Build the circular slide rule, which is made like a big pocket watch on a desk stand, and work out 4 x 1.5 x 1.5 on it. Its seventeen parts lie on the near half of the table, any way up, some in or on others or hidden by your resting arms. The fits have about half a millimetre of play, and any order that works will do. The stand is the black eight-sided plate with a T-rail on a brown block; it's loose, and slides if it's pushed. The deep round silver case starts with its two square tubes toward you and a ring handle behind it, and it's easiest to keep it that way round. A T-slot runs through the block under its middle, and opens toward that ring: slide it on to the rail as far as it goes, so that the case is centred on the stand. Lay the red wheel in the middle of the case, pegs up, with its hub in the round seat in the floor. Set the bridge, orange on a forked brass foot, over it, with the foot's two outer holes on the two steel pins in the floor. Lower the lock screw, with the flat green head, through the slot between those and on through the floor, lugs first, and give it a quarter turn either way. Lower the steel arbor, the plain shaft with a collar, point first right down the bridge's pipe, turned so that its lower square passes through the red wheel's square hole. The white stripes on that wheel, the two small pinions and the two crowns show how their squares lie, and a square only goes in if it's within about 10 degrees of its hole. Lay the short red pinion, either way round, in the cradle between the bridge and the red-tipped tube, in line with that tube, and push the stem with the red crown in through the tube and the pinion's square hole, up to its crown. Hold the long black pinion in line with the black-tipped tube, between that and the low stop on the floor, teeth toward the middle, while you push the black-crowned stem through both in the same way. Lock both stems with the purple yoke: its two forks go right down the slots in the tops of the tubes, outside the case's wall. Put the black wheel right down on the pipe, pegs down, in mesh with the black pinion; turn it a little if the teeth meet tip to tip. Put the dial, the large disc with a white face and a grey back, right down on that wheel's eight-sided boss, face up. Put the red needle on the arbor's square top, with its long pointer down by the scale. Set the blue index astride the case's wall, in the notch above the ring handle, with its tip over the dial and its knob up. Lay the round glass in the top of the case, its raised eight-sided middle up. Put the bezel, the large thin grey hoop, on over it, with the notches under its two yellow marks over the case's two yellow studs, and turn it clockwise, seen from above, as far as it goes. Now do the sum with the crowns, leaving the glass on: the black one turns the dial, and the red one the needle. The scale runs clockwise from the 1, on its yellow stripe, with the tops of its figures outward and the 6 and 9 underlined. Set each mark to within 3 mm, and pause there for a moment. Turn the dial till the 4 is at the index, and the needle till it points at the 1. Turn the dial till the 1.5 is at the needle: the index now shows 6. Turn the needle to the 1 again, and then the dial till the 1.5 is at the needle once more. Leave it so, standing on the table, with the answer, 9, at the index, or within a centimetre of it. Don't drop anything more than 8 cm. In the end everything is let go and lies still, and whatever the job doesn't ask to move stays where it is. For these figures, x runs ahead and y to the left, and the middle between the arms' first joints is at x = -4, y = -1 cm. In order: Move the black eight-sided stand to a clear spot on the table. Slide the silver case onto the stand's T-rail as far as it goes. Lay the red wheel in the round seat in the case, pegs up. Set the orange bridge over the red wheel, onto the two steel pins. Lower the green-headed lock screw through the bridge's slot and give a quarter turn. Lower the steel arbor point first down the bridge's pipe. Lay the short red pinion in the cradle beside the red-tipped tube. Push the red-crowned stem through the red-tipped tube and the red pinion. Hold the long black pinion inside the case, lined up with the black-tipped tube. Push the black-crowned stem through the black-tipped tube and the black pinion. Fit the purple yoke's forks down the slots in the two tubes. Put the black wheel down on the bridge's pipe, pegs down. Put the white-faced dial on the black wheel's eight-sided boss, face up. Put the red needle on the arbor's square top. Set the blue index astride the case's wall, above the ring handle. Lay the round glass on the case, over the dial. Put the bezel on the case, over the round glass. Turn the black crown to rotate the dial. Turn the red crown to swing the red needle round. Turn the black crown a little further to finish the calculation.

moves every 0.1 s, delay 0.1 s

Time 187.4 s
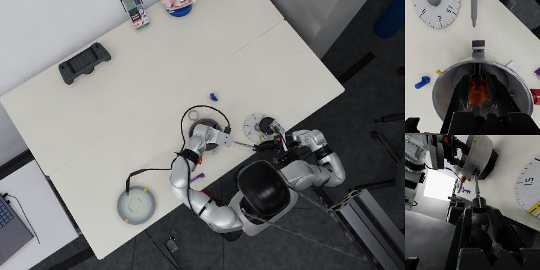C579 R548842305406531484520586547024e611817280 L506845316526596505472513405025e478791271

R493506499498500502490
R493507498
R494505499
R496502498
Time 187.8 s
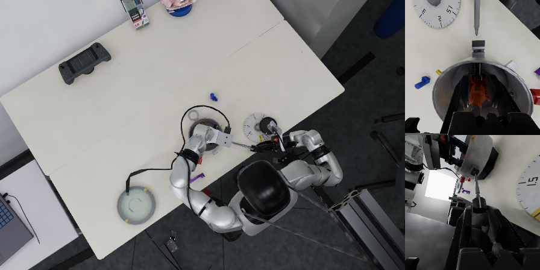C579 R546844305406530483519587546024e610819280 L506845316526596505472513405025e478791271

R498501499
hold
hold
hold
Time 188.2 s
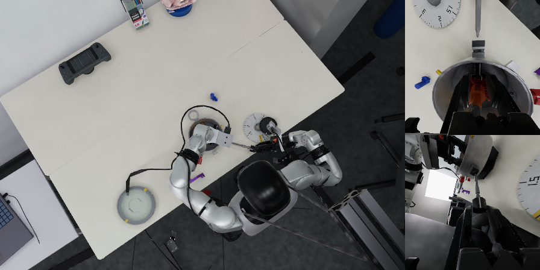C579 R546844305406530483519587546024e610819280 L506845316526596505472513405025e478791271

hold
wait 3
R499499500499499500490
R499499500498498500490
R498500500
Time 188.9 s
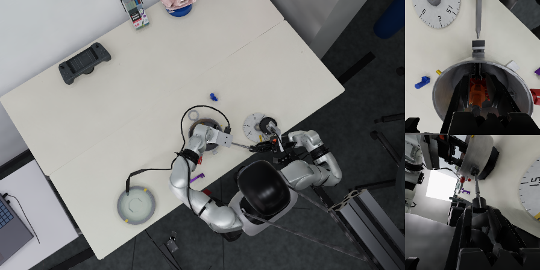C579 R545844305406529483518587545024e609819281 L506845316526596505472513405025e478791271

R498501500
R495500501
R493500502
R493500501
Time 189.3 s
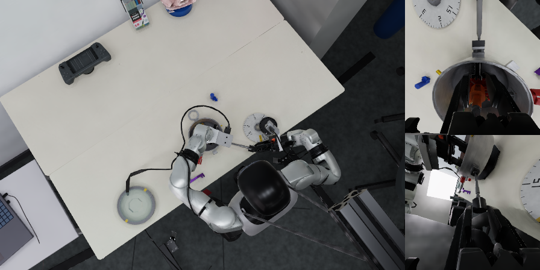C579 R544844305406529482518587545024e609820282 L506845316526596505472513405025e478791271

R493500501
R493500501
R492499502
R492500502
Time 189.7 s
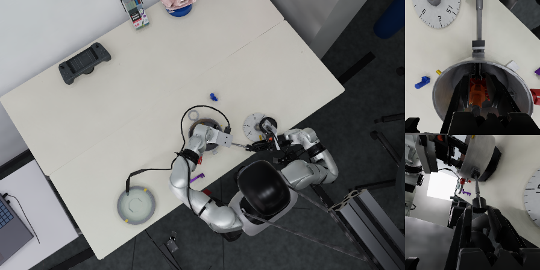C579 R541844306406529482518587545024e607822284 L506845316526596505472513405025e478791271

R491500502
R491500501
R491500501
R492500501
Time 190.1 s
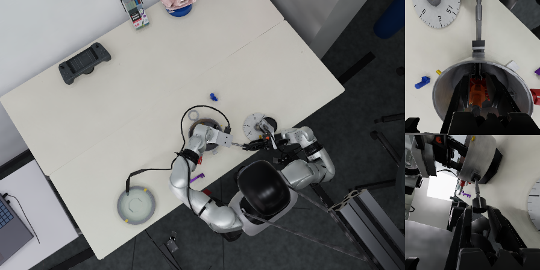C579 R538844307406529482518588545024e605823285 L506845316526596505472513405025e478791271

R492500502
R492500501
R492499501
R492499501
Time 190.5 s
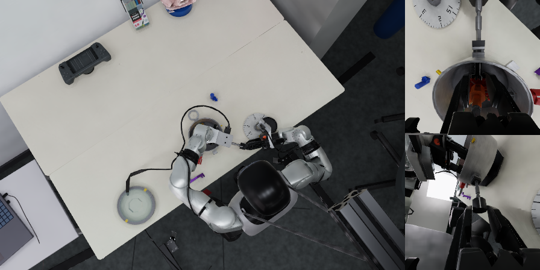C579 R535844308406529482519588545024e603825286 L506845316526596505472513405025e478791271

R492499501
R493500501
R493500501
R492500501
